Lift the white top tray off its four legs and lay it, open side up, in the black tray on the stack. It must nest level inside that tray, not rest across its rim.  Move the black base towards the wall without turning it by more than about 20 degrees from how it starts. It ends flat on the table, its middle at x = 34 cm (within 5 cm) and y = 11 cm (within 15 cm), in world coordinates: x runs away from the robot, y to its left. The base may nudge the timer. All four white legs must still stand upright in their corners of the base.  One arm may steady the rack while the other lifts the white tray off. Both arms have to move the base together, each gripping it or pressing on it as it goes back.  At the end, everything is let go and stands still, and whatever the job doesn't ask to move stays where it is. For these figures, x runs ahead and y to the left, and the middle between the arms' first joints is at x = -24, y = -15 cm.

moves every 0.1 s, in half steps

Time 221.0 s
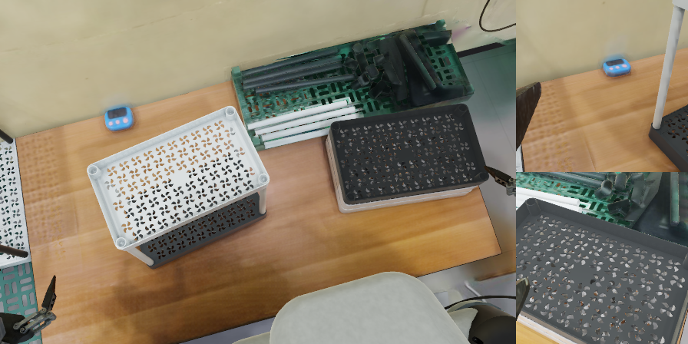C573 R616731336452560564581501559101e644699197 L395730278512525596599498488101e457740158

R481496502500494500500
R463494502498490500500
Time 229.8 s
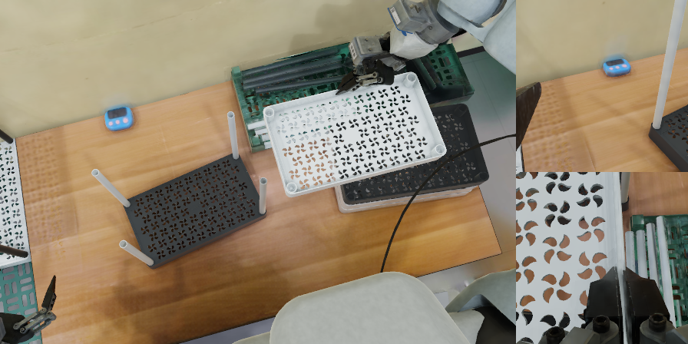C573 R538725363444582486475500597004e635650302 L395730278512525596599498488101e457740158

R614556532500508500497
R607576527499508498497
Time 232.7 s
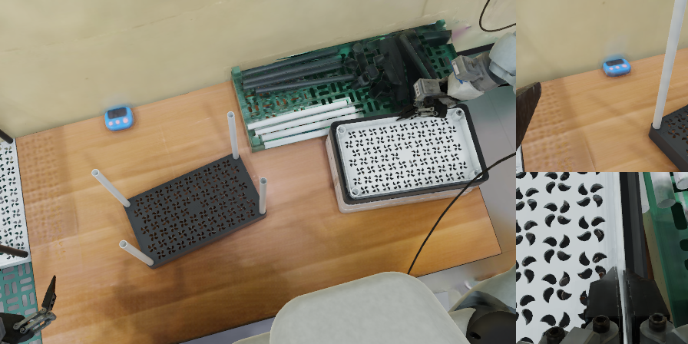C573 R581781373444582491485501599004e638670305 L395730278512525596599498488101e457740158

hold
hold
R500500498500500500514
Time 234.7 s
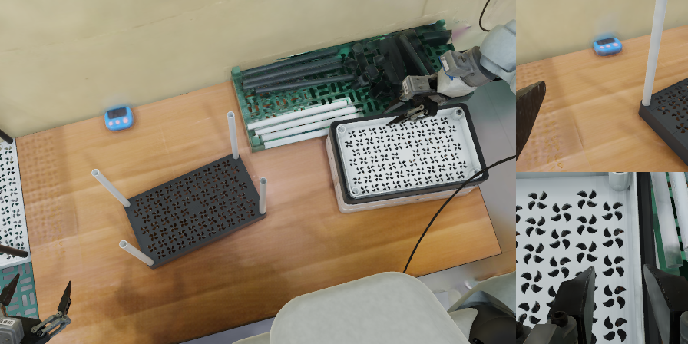C573 R569769368444582488481501598030e640665302 L401740276513532594599499486096e462735153

R384496444500486502505 L560588481483506502493
R377502439500484502507 L566592482483504502490
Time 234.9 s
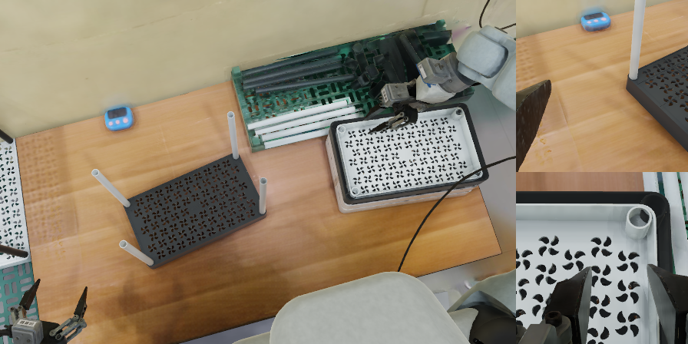C573 R557769363444582486476501597034e638664304 L407750274514538591599499485091e466733151

R377506439500484502505 L569592485483506502493e538460468
R377516437497484503507 L571592488483506502490e529456466
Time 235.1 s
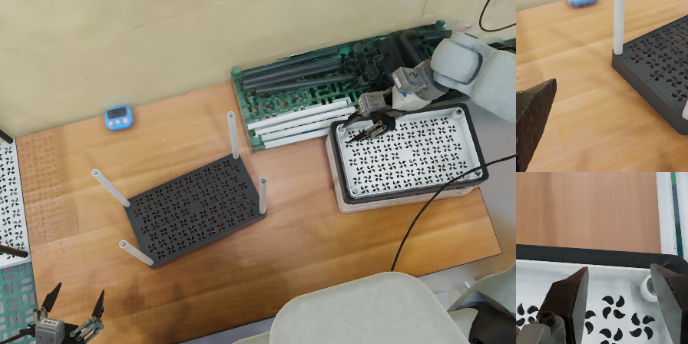C573 R545770357444581483471500596038e635663307 L413759273515543589599500483085e470730148

R381522438497484503505 L573596488481506502493
R387534439498486501507e450520546 L575592495483506502490
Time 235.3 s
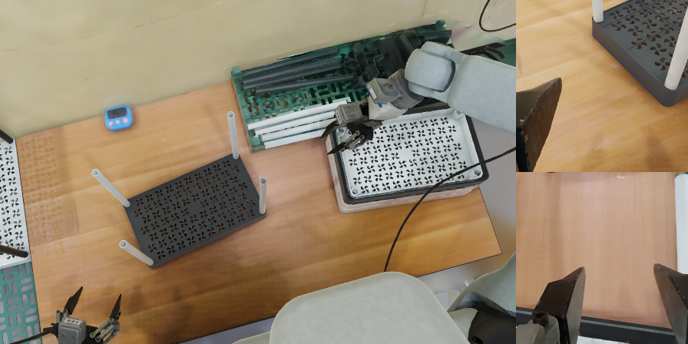C573 R533773352445581480467501594042e630664312 L420769271516550585598500482080e473727146

R386538441500486502505e446526549 L576588501483506502493
R390550442500486502506 L571584514485506501492e490474483
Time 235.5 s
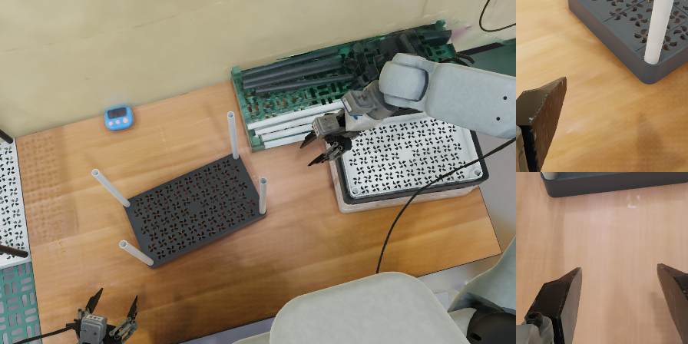C573 R522777346445581478463500593046e624666317 L426778272517555582598500480075e475726145

R396556445498488501500 L564580527489504502495e470480487
R418560454498492500500 L550570532492504500500
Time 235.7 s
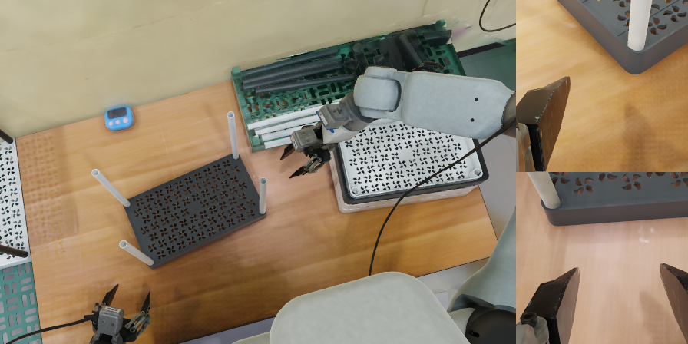C573 R514781342446580475459500591048e618668321 L430784274517557580598501479072e472724144

R438558467 L538554540
R461544481 L517534535
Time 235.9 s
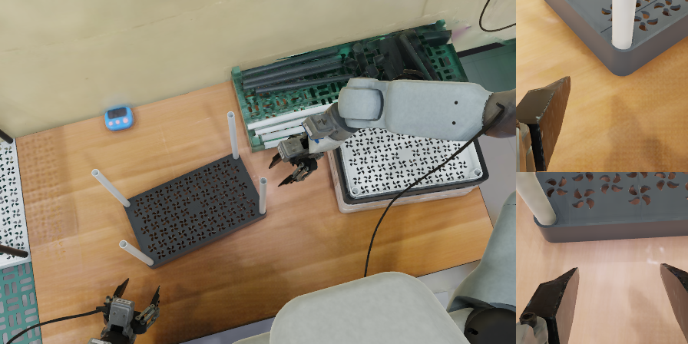C573 R506788338446580475458501591048e612672325 L435790278518558579598499478071e470726146

R474532488 L510522527e462502504
R488516497 L501510513e466492496
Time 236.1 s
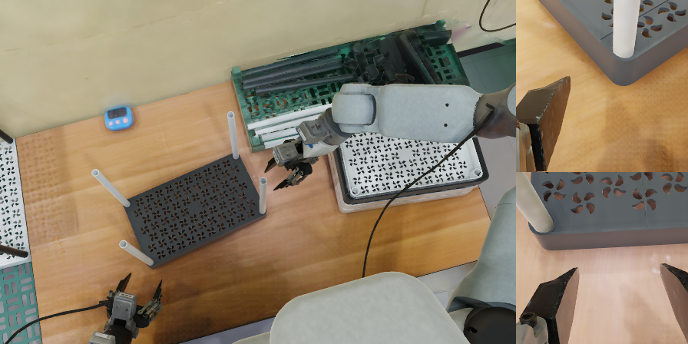C573 R505790337446580474458501591048e610674326 L435792281517558580598500479071e468727146

R494506499 L504506501
L503504497
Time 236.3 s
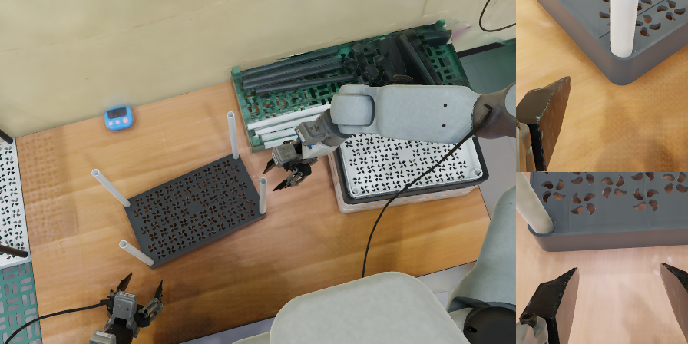C573 R504791337446580474458501591048e610674326 L436792281518558579598499478071e466727146

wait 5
R494510499 L502508511
R487522495 L503516523
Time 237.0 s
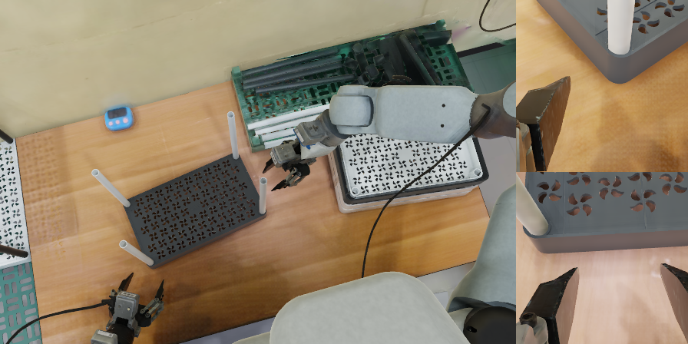C573 R503792337446581475458501591048e609675326 L436794282518558579598499478071e466727146

R482532490 L504522536
R480536489 L505524540e466524521
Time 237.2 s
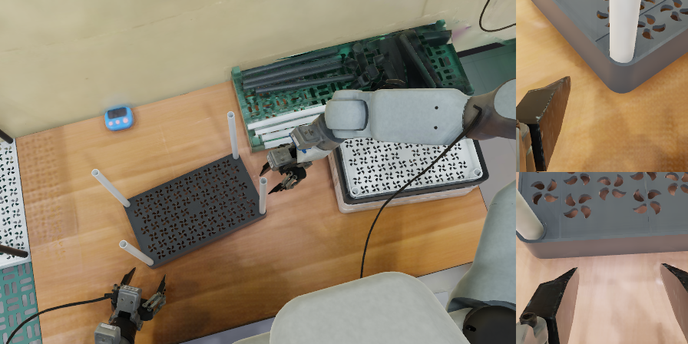C573 R501796336446581475458501591048e606677327 L436796285518558579598499479071e464730148

R483530492 L504520534500502500490e467518517
R487522493 L507516524498502500490
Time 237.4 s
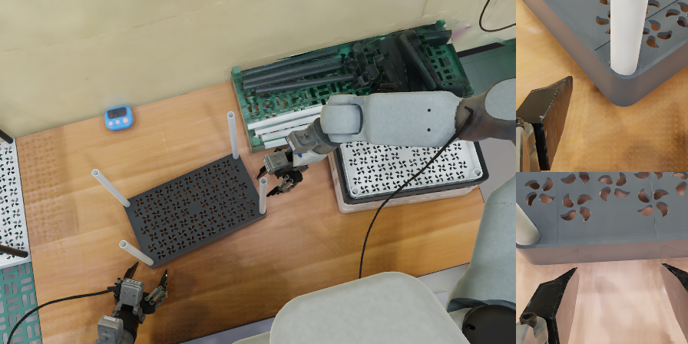C573 R499798335446581475458501591048e605679328 L437798288518559579598499478066e462731150

R487512495 L502510517500500500482
R487508493 L501504513500500500487
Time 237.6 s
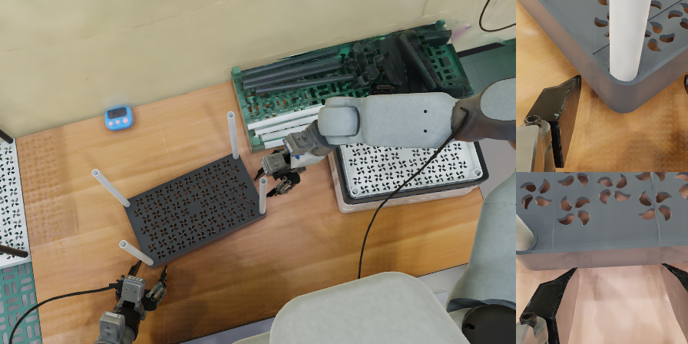C573 R498800335446580475458501591048e603680329 L437799290518559579598499478056e461733151

R487504495e480492508 L499502506500500500483
R489502495e480488508 L499500504500500500489
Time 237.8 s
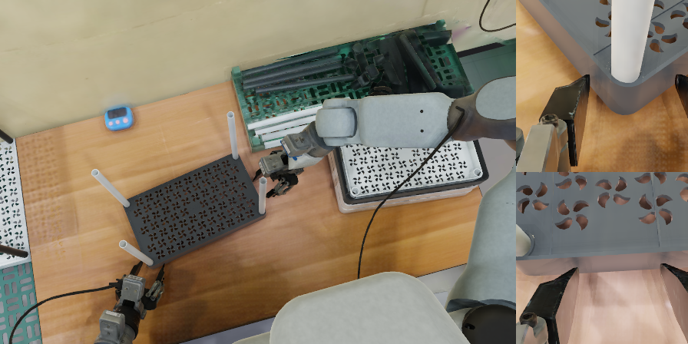C573 R497800334447581475459501591048e602679329 L437799290518559579598499478049e461733151

R484498496 L493498503500500500493
R479496495 L485498503500502500494e479498503
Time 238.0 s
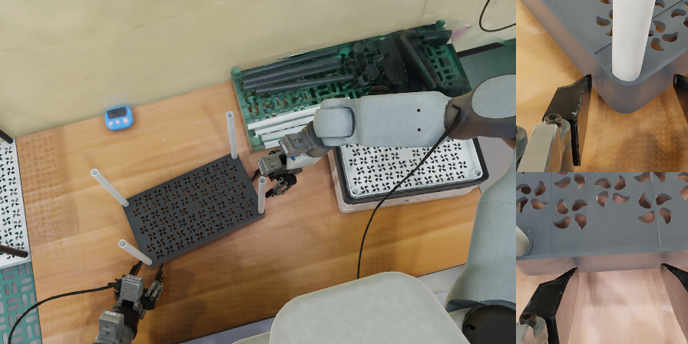C573 R497800335447581475459501591048e600679329 L436799290518559579598499479047e461733151

R468496497 L473500508500502500495e470502507
R461498499 L469500511
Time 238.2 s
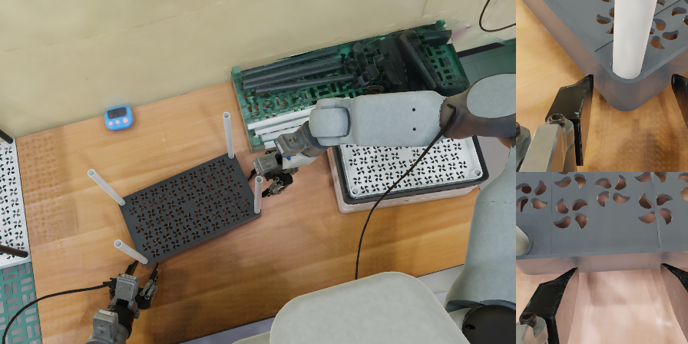C573 R494801335447581475459501591049e598679330 L433799290518559579598500478045e457733152

R458498505500500502500 L463500516500502498500
R457498509 L463498520500504498500
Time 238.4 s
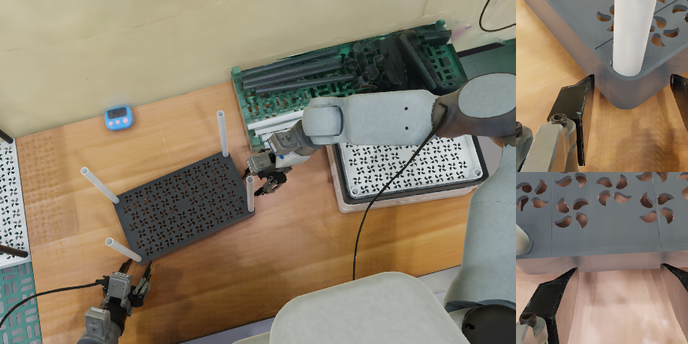C573 R491801336447581476459501591049e596680331 L430800291518559578598499478044e455734153

R454496514498502501500e457500509 L461498528
R455496518e455498508 L462498532
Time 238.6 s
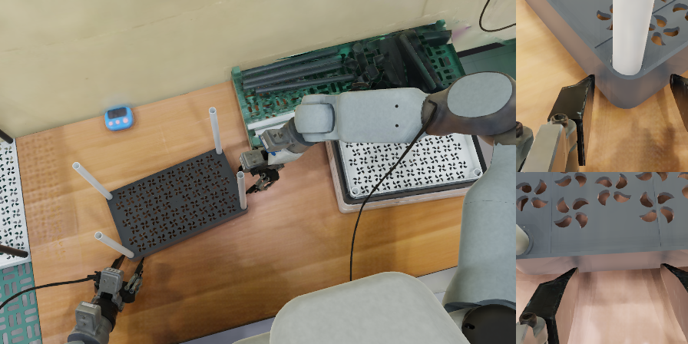C573 R487801337446581476460501592049e592680332 L425800294519559578597500477044e451735156

R459496525 L465496535502504499500
R461496528500500502500 L468496540
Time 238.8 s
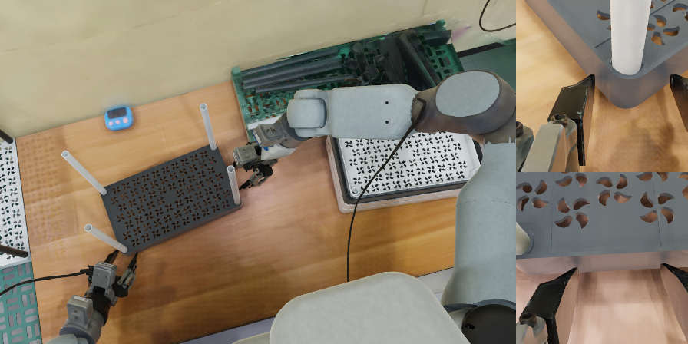C573 R483801340447581476460501592049e588680332 L421800297519559578597499476044e447737159

R462496530 L470498542
R466496533500502502500 L473496545500504500500
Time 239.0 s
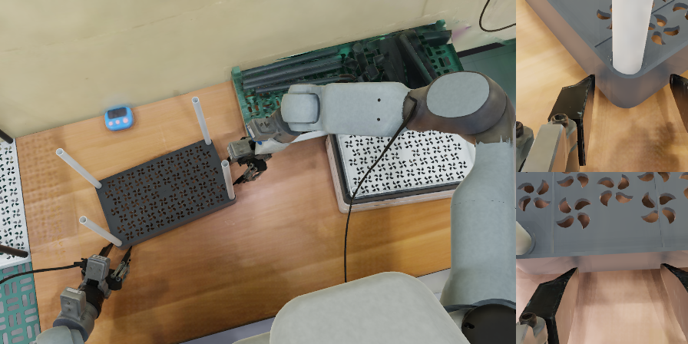C573 R479801344446581476461501592049e584682333 L417800301520559578597500476044e443739163

R469496536 L477496546
R469496536e462504504 L477496548
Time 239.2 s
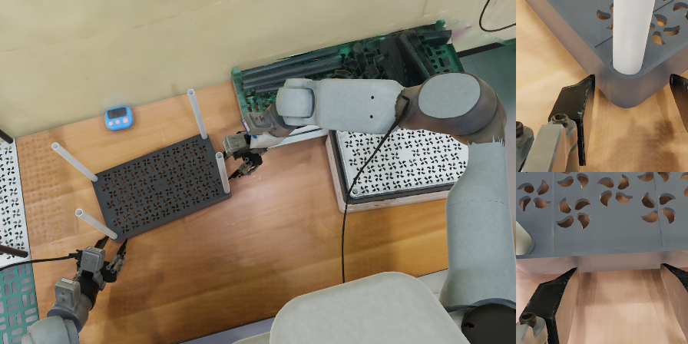C573 R476801348446581476462501592049e580683333 L414800306520559578597500475044e439741167

R471496538e463504502 L481496545
R475498537 L483496545
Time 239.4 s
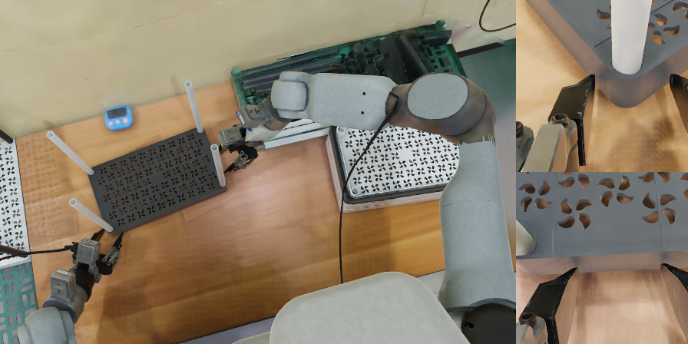C573 R474801352446581476462501592049e577683333 L411800310520559578597500475043e436742171

R478498534500502502500 L488496544
R478498532 L488496542500504498500
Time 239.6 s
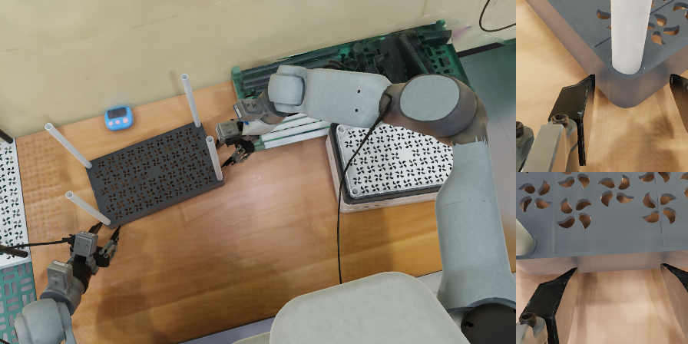C573 R472801356446581477462501593049e574685333 L409800314520559578597500475043e434743175

R481496530 L489496539
R481496530 L489496537
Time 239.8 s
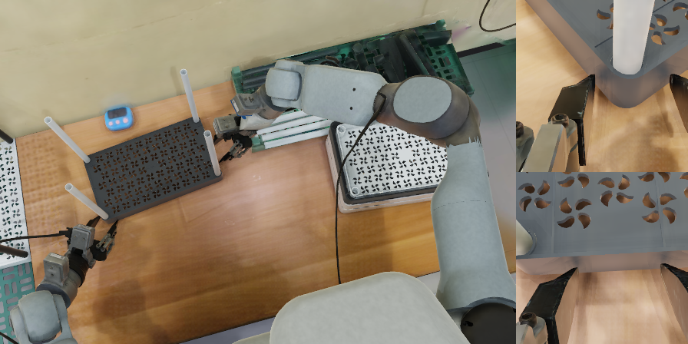C573 R471801358445581477463501593049e572686333 L408800316521559578597500474043e432744178

R483496527 L492496533
R484498523 L495496532
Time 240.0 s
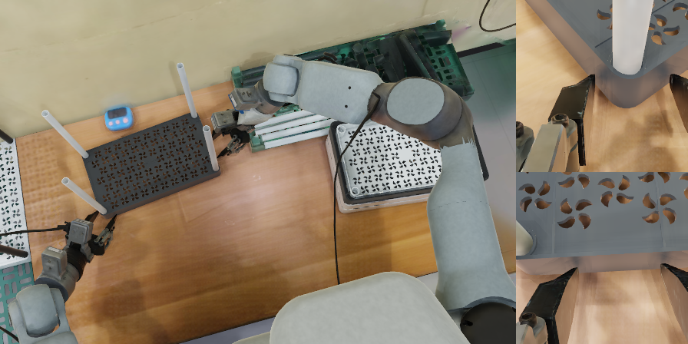C573 R470801362445581477463501593049e569687333 L407800320521559578597500474043e430745181

R487498520 L496496528
R488498518 L497496524
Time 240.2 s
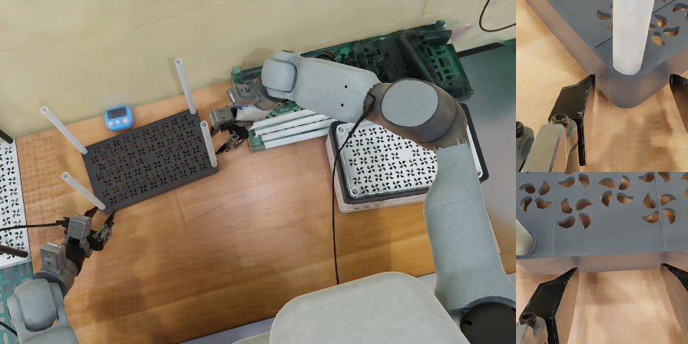C573 R469801364445581477463501593049e568688333 L406800322521559578597500474043e429745183

R489496512 L499498520
R490496510 L500496516
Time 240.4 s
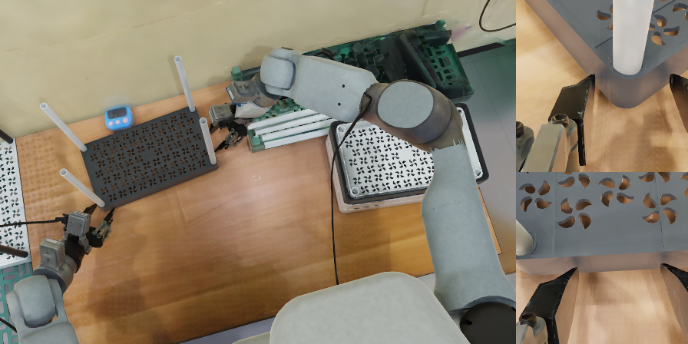C573 R468801366445581477463501593049e566689332 L405800324521559578597500474043e428746185

R491496504 L501496513
R492498500 L502496509
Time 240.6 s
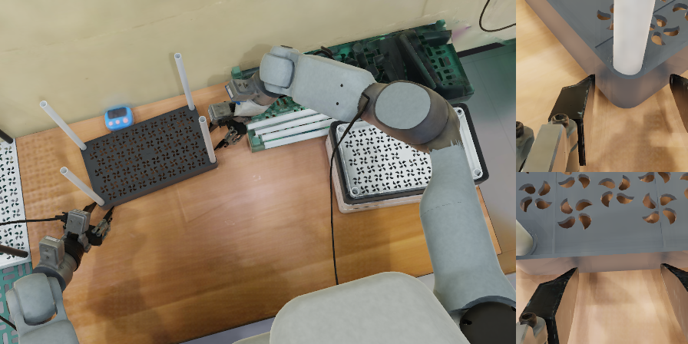C573 R468801367445581477463501593049e566690332 L405800325521559578597500474043e428746186

R502498500 L503498505502504499512
R510498500 L505498503502504499512
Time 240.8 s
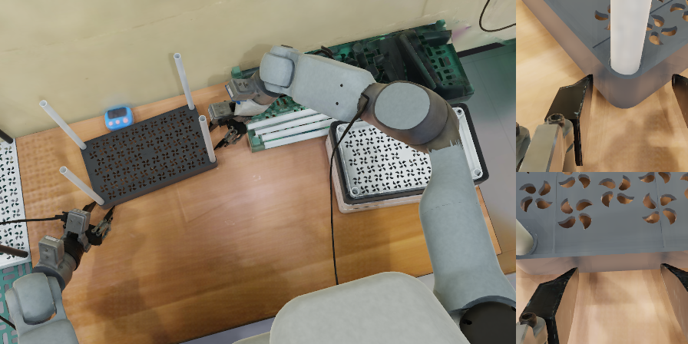C573 R468800367445580477463501593049e566690332 L405800325523559578596499473049e428746186

R508498500 L503498503500502500509
R506498499 L500496502
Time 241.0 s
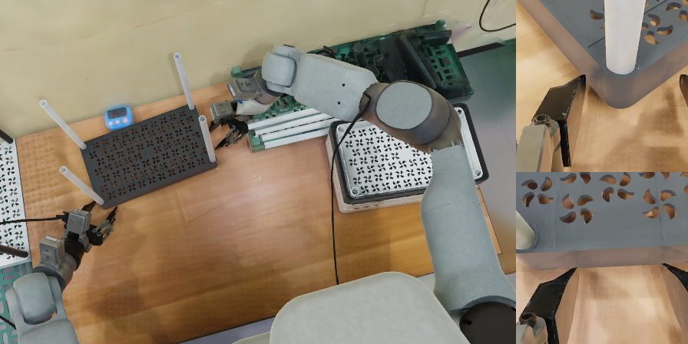C573 R469800367445580477463501593049e566690332 L406800325523559578596499472054e427746186

L500494502
L499494504
L500496502
L498496501
L500496502
L500496502
L500496502
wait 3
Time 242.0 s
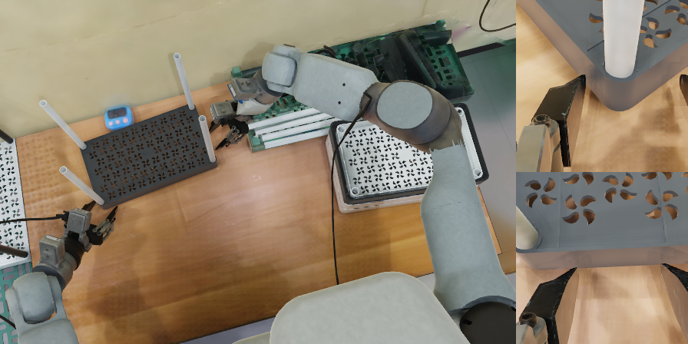C573 R469800367445580477462501593049e566690332 L406800325523559578596499472054e427746186

hold
R506498501 L498498500500500500515
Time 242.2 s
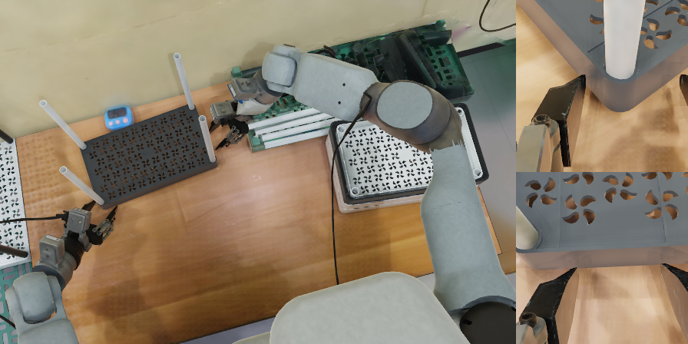C573 R469800367445580476462501593049e567690332 L406799325523559578596499472056e427746186

R511496505 L497496495500500500515
R519484508 L494486482500500500511
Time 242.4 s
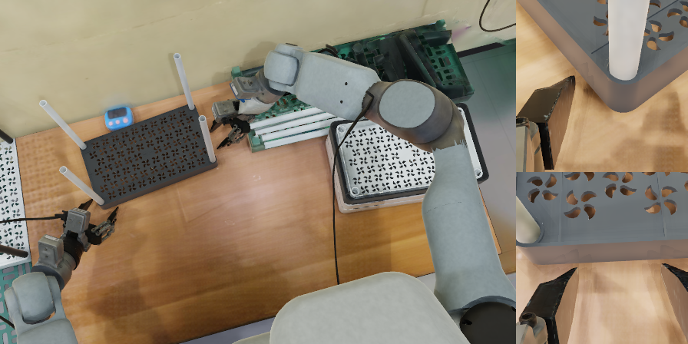C573 R470799367445580476462501593049e568689333 L405798325523559578596500472067e427745185

R522472509 L493480470
R528458513 L490472457
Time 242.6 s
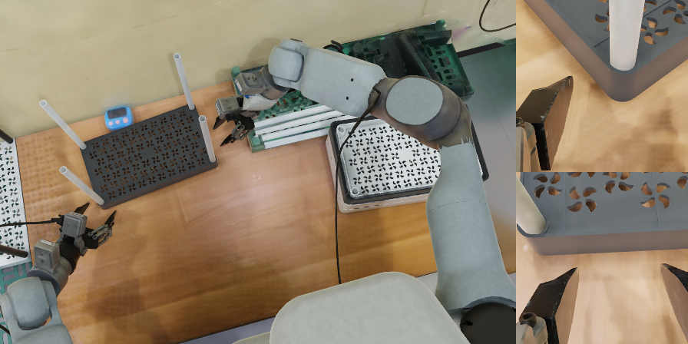C573 R473796368445580476462501593049e570686333 L404796322523559578596500472069e427744183

R534450514 L487464450
R532454512 L487466452
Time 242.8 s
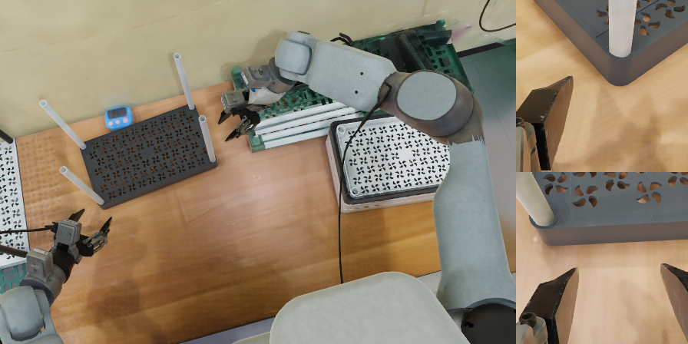C573 R476791370445580477462501593049e574683333 L403792317523559578596499472069e427742179

R526462510 L489472460
R516476504 L496484472
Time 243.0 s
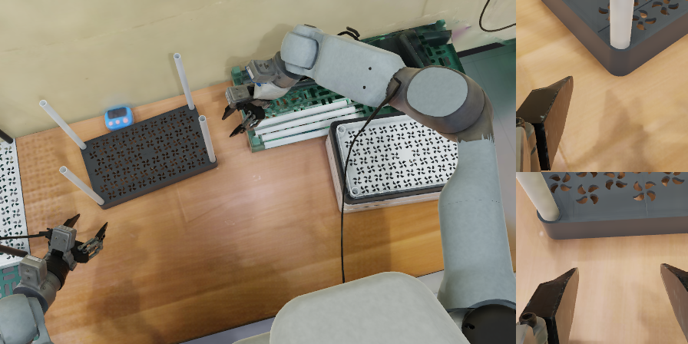C573 R479787371445580477462501593049e576680333 L402790314523559578596500472069e428740176

R510486502 L498490483
R504496499 L500496492
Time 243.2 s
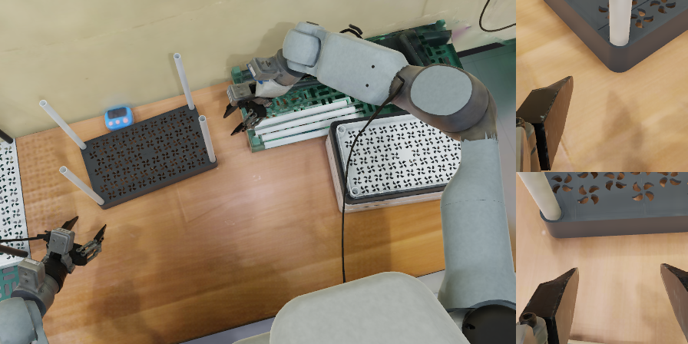C573 R479786371445580477462501593049e577679333 L401789312523559578596500472069e428740175

hold
hold
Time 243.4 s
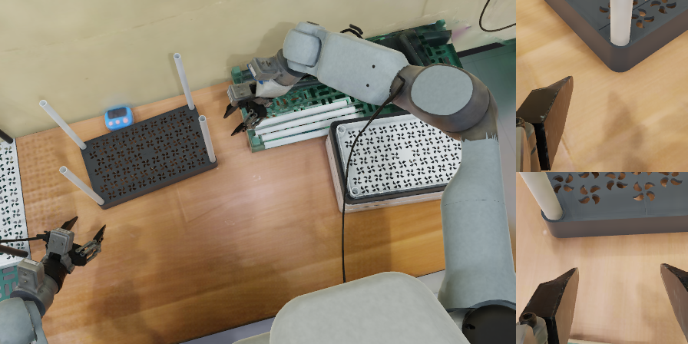C573 R479786371445580476462501593049e577679333 L401789312523559578596500472069e428739175

hold
hold
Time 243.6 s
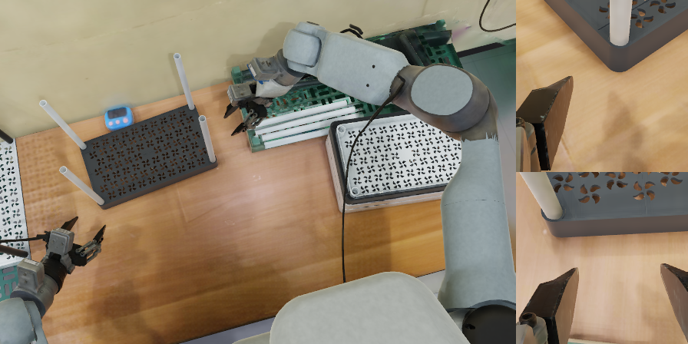C573 R479786371445580477462501593049e577679333 L401789312523559578596500472069e428739175

hold
hold
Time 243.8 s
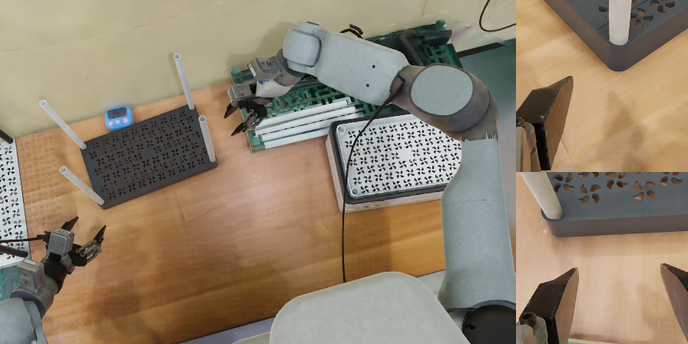C573 R479786371445580477462501593049e577679333 L402789312523559578596500472069e428739175

hold
hold
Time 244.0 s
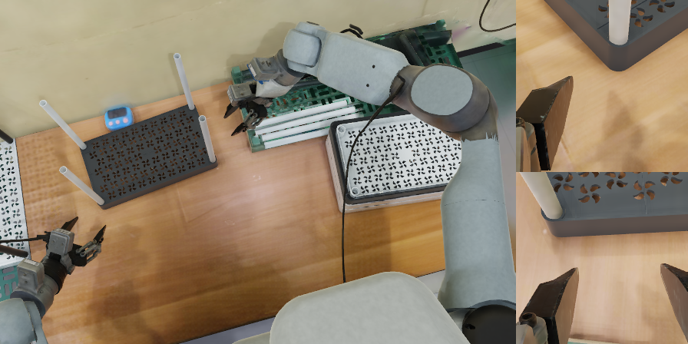C573 R479786371445580477462501593049e577679333 L402789312523559578596499472069e428739175

hold
hold
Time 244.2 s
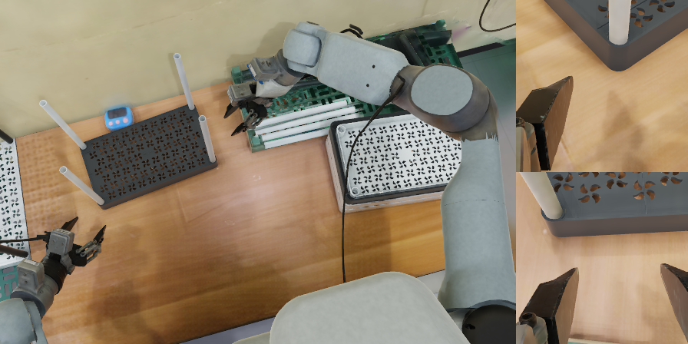C573 R479786371445580477462501593049e577679333 L402789312523559578596499472069e428739175

hold
hold
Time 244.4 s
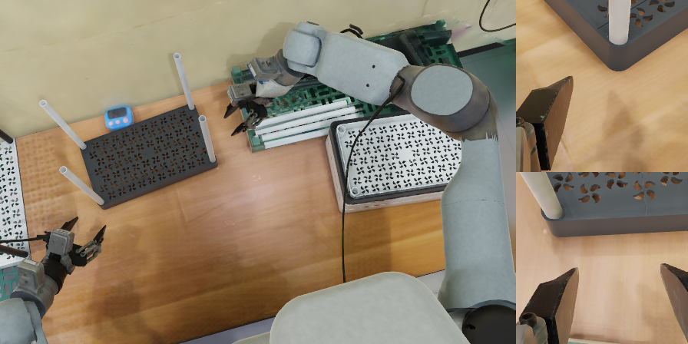C573 R479786371445580477462501593049e577679333 L402789312523559578596499472069e428739175

done
